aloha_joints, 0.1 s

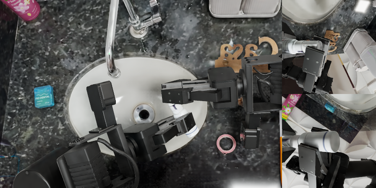R joints -20 -30 32 -105 96 -55 -31, 328 58 175, -11 99 4, -56 -9 82, 19. L joints 21 24 -4 -145 113 51 56, 277 37 144, 46 -68 -56, -7 -66 74, 27. Camera 174 -5 859, 21 17 -96, 4 -99 -16
[0.369, 0.419, -0.063, -2.536, 1.967, 0.889, 0.976, 0.25, -0.356, -0.523, 0.551, -1.834, 1.669, -0.959, -0.538, 0.18]

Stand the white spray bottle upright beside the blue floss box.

[0.369, 0.416, -0.058, -2.537, 1.961, 0.882, 0.976, 0.14, -0.364, -0.521, 0.557, -1.828, 1.665, -0.975, -0.534, 0.07]
